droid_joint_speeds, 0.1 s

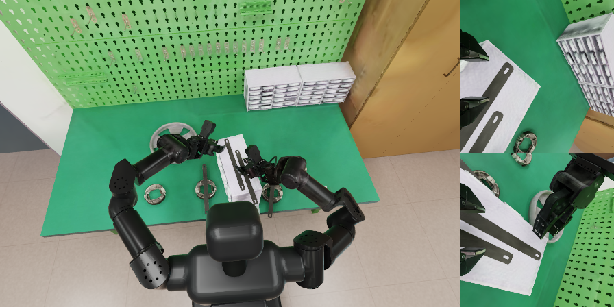R joints -39 -46 40 -121 -82 56 -25, 492 -66 261, 59 53 -61, 65 -76 -3, 46. L joints -93 35 -102 -84 101 33 3, 604 32 265, 47 -56 -68, -70 -71 11, 45. Camera -119 5 1371, 52 -2 -85, -6 -100 -2

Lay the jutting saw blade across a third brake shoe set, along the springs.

[0.41, -0.11, -0.14, -0.40, -0.20, -0.22, -0.56, 0.58, 0.06, -0.26, 0.00, 0.36, -0.07, -0.10, -0.11, 0.57]
